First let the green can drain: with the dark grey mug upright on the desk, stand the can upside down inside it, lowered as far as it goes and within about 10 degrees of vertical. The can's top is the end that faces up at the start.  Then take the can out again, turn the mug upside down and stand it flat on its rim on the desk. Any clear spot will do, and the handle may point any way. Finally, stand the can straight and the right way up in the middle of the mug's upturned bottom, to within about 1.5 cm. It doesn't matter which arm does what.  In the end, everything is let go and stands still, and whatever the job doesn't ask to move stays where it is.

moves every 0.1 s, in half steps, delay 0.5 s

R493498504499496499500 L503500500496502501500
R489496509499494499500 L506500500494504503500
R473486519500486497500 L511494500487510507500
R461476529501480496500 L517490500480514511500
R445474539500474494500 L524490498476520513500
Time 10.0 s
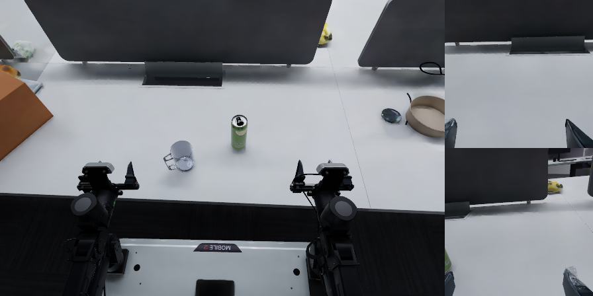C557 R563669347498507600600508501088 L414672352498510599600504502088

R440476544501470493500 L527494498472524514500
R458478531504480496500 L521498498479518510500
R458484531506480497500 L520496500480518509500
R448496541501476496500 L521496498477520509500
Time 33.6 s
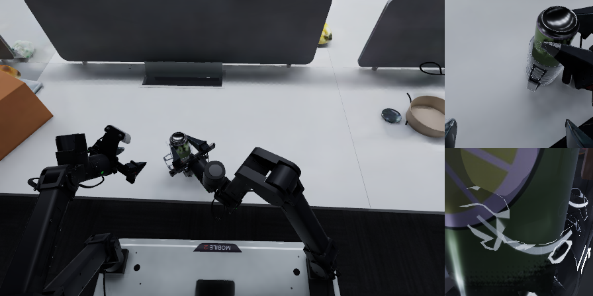C557 R458675373438487577422500437058 L429667352542565563584499446088

R501506499500498500524
R500508500499498499516
R500516500497498494500
R500518500497498494500
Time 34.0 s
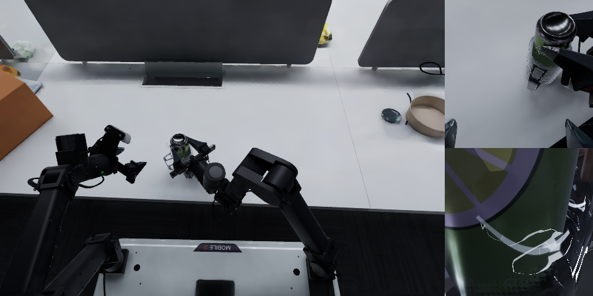C557 R458677373438486577422500437061 L429667352542565563584499446088

R500518500497498494500
R501518499497498494500
R501520499496498493500
R500520500496498493500
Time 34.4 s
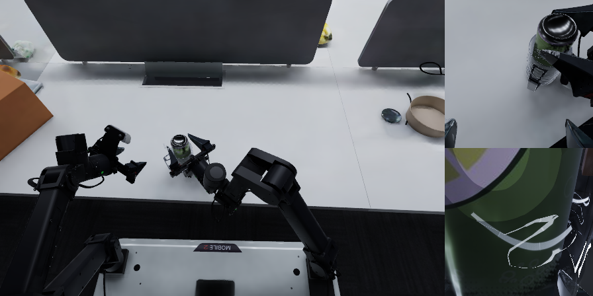C557 R458675373438483577423499437080 L429667352542565563584499446088

R500522500496500493500
R500522500496500493500
R500522500496500493500
R499524499496498493500
R500524497496498493500
R501518499497500494500
R500516500
R500516500
R500514500
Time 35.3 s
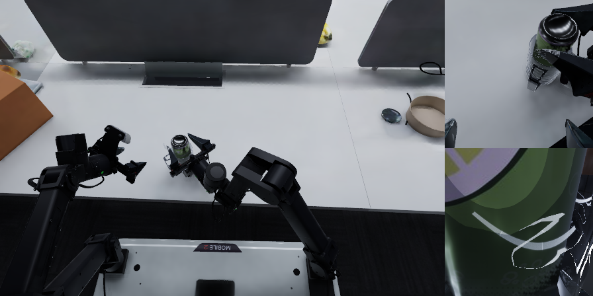C557 R458676373437484576423499437080 L429667352542565563584499446088

R501512499
R501512499
R500512500
R500510500
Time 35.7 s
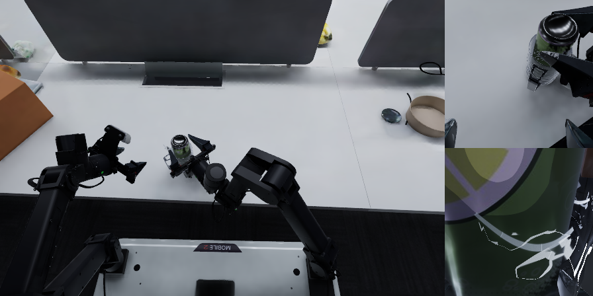C557 R458677373437484576423499436080 L429667352542565563584499446088

R500510500
R500510500
R501510499
R501510499
R500510500
R500510500
R500510500
R501510499
R501510499
R500508500
R500508500
R500508500
R500508500
R500508500
R500506500
R500506500
R500506500
R500506500499500499467
R501506499499500499467
R500506500499500499480
R500506500499500499490
R501506499499500499490
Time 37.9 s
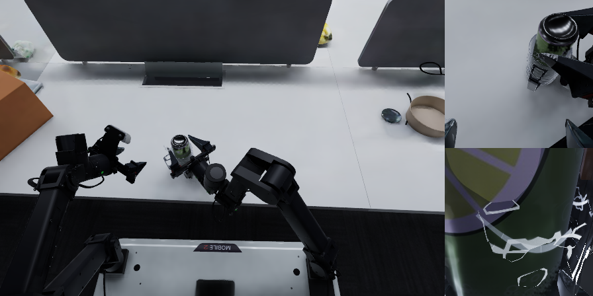C557 R458677373437485576423499436080 L429667352542565563584499446088

R501506499499500499490
R500500500
R500496500
R499480501
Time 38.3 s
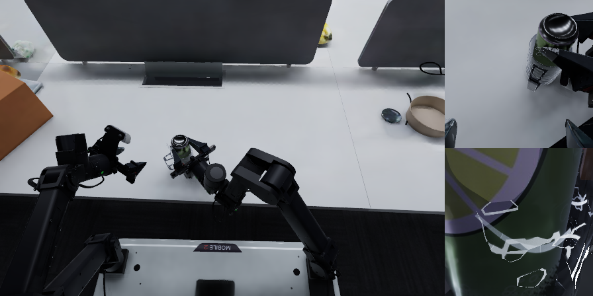C557 R458677373437485576423499436058 L429667352542565563584499446088

R499464501501500499490
R500438500
R500416500504500504490
R501408499
R500410500
R500440500
R501440499
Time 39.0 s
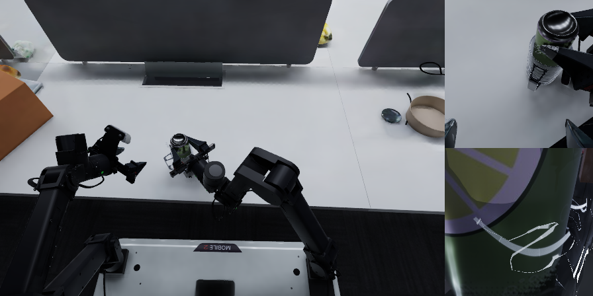C557 R458674373437488577423500436058 L429667352542565563584499446088

R504430499
R504436499
R524442496507500496490 L503502503499504501500
R545454494507500484490 L506502503496506504500
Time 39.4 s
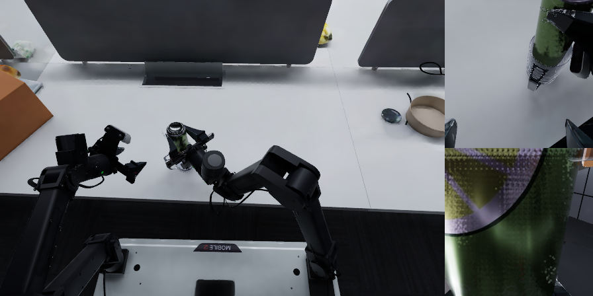C557 R458659373437485576423499436058 L429667352542565563584499446088

R565456494510500479490 L510504504493512507500
R572464492511500477490 L514506506492516509500
R566482492510500476490 L513508504490518510500
R564490490511496474490 L514508506489520511500
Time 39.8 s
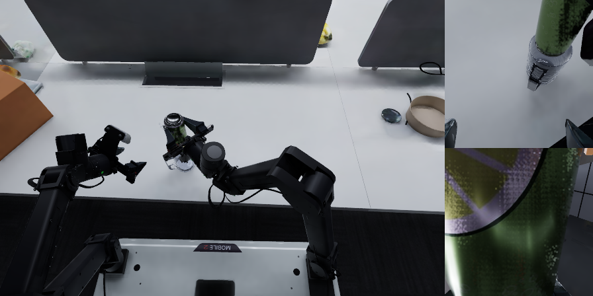C557 R459651373437487576423501436058 L429667353542566563584499445088

R568492488512496473490 L517508506487524513500
R566494490513496476490 L517510506487524513500
R566498490513496476490 L517510506486524514500
R568504488512494473490 L517510506487524516500
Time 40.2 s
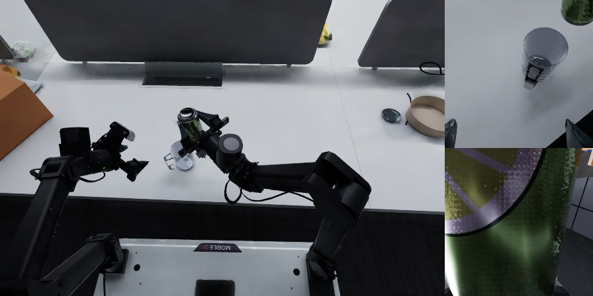C557 R473645372436493577423515438058 L432667354545570555578499438088

R566506490512496473490 L517510503487524516500
R564506490514494474490 L516510501489524517500
R566510490512494473490 L516510504489524517500
R565508488514494474490 L514510503489524517500
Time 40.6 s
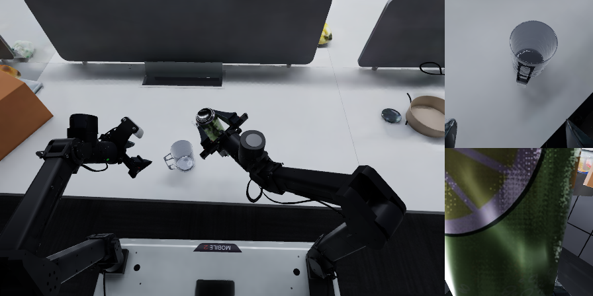C557 R488646371434500575429532437058 L436668356547578541567499425088

R565508488514494474490 L516510504489526517500
R566510487512492473490 L518510504489528520500
R552508490511492477490 L513510501492522517500
R537506491508492483490 L516510501492526520500
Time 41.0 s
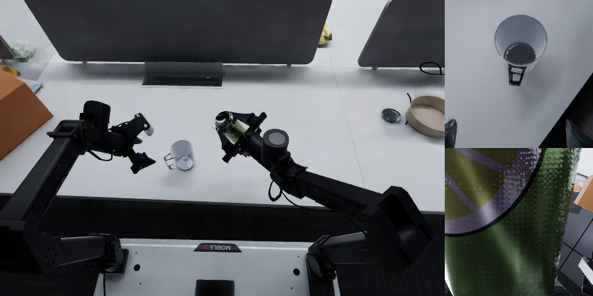C557 R500648370433506574436545438058 L439669358545584530556500417088

R528504491508492486490 L520510505490532524500
R515498493539488457490 L521512507490536527500
R503496494570484429490 L520514505492536528500
R499492496587482412490 L520512505492536528500
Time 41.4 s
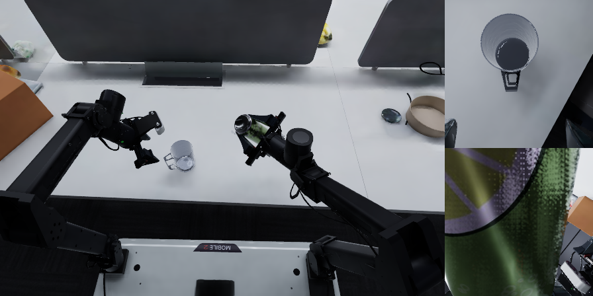C557 R514650368433512573445558440058 L442670360539590518542500409088

R500490497593482409490 L520512505493536530500
R500490500594482407490 L517510506496536530500
R500488500594482407490 L517510506496536530500
R499488499594482407490 L516510507499536530500
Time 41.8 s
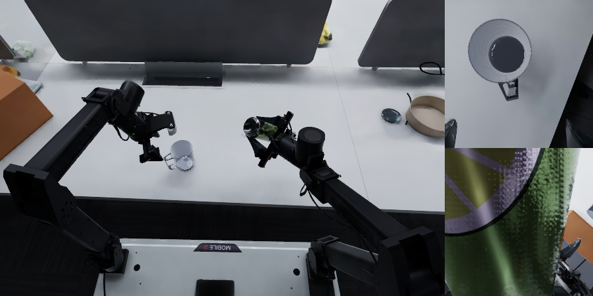C557 R517652368431516571466579449058 L447672363528596507521501402088

R499488499595482406490 L516510507500536531500
R500488500588482413490 L514508506502534527500
R500488500576486426490 L510508504502528524500
R500486500563488439490 L507506504502524521500
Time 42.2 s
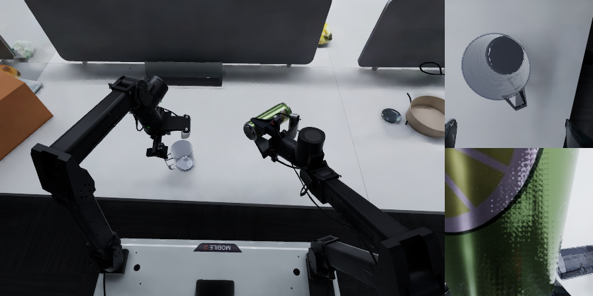C557 R517652367431517571530595506058 L452674367510600500495501400088

R500486500542492463490 L500502500500514514500
R499486501542492463490 L500502500499512513500
R499486501552490453490 L501502501500514514500
R499484501560490444490 L506506500502518516500
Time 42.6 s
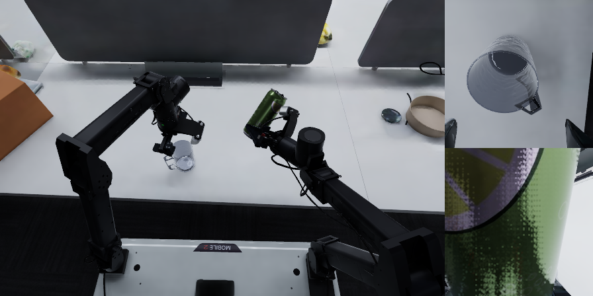C557 R517652367432517571564560547058 L456675369497600502477501403088

R499484501544492461490 L501504499502514513500
R500486500524496481490 L499500499502510510500
R501486501511498494490 L497500500502508510500
R501486501507500499490 L499500499500506508500
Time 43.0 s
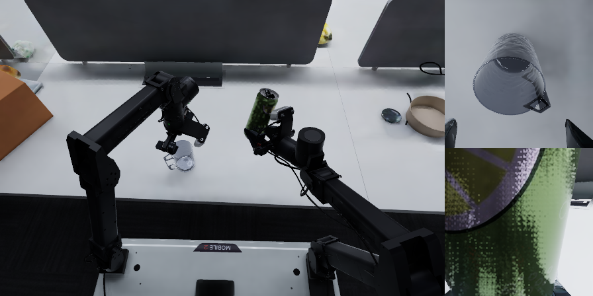C557 R517652367432518571573520565058 L458676371489599504467500406088

R500486500 L496502496497504506500
R501486501 L494500494
R501486501 L493500493
R500486503 L493500493
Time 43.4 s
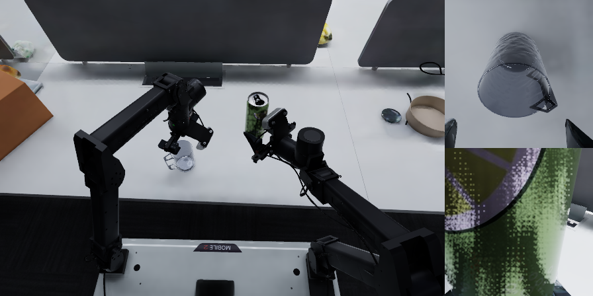C557 R517652367432518571572502569058 L459676371486599507461501408088

R500486503 L494500494
R501486501 L494502494
R501488501 L494502494
R501488501 L494500494
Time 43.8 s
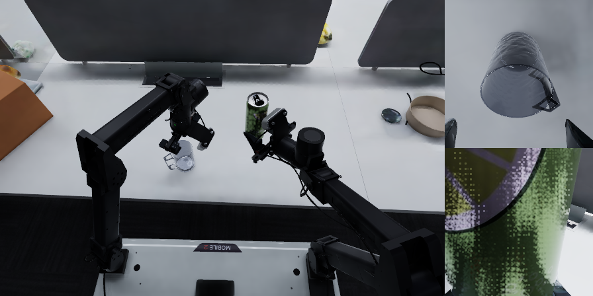C557 R517652367432518571572502569058 L460676372485599507460500408088

R501488501 L494500494
R501488501 L494502494
R501488501 L494502494
R499488501 L494502494
R499490501 L494502494
R501492501 L494502494
R500494500 L494502494
R500494500 L494502494
R501494501 L494502494
R501494501 L494502494
R499494501 L493502496
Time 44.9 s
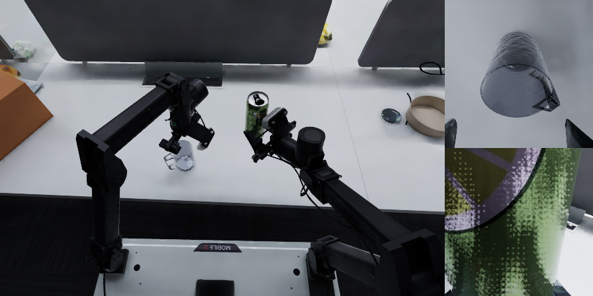C557 R517651367432517571572501569058 L459676371485599507460500408088

R499494501 L494500497
R500494500
R500496500
R501496501
R501496501
R499496501 L499506499
R499496501 L499512499501500501500
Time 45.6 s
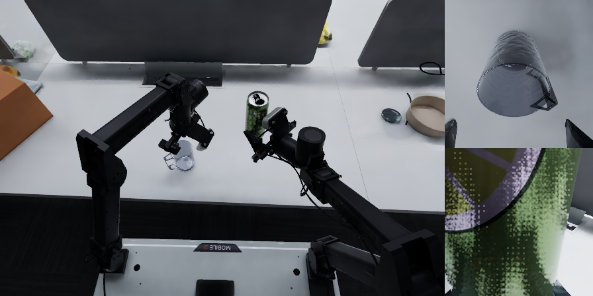C557 R517651367432517571572501569058 L459676371483598506460499409088

R501496501 L499524501504498504500
R500496500 L499530504506496506500
L500536503507496507500
R500496503 L500542503509498508500
R501496501 L501544504509498508500
R500496500 L503538506510498507500
L503530506509498506500
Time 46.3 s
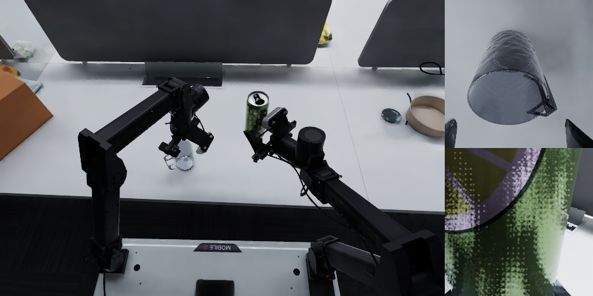C557 R517651367432517571572501569058 L458682370479598506460497408088

R499496501 L503526506506498506500
R501496501 L501524504504498504500
R501496501 L500522503504500504500
L501518501
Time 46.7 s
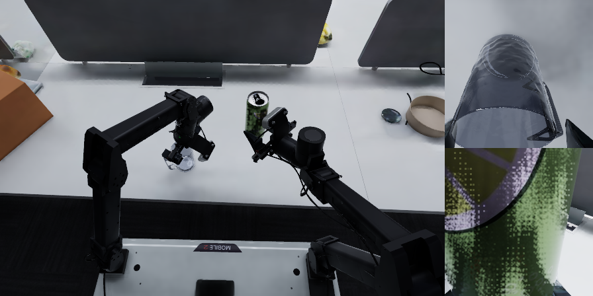C557 R517651367432517571572501569058 L457689370474596509461498408088

R499496501 L503516503503500503500
R499496501 L503510503
L501510501503498503500
L501512501504498504500
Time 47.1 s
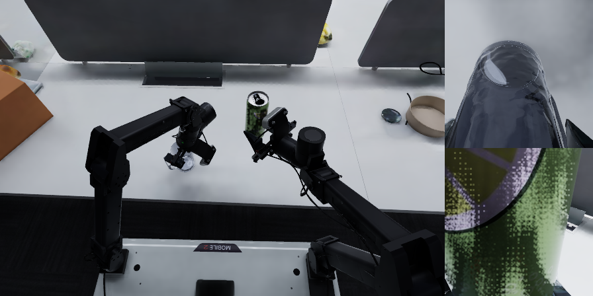C557 R517651367432517571572501569058 L457694370470595511461498408088

L501512501
L501506501501500501474
L501502501501500501474
L500502500501500501486
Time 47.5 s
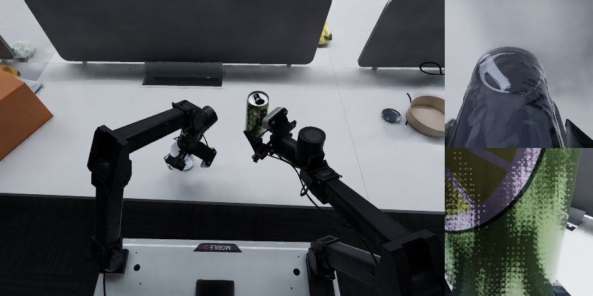C557 R517651367432517571572501569058 L457696371469594512461499408088

L500502500500500500488
L500502500500498500488
L500502500500498500488
hold
